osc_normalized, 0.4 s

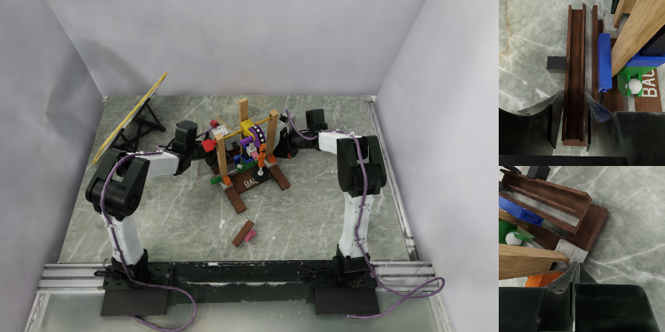R 429 -119 38, 24 83 -50, 77 -47 -43, 0. L 408 55 68, 44 -79 -43, -87 -49 0, 26. Camera -180 -11 963, 51 -2 -86, -1 -100 1

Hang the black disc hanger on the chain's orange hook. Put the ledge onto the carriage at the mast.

[0.001, -0.001, -0.002, 0.000, 0.000, 0.000, 1.00, 0.033, -0.013, 0.061, -0.028, -0.054, -0.006, 0.04]
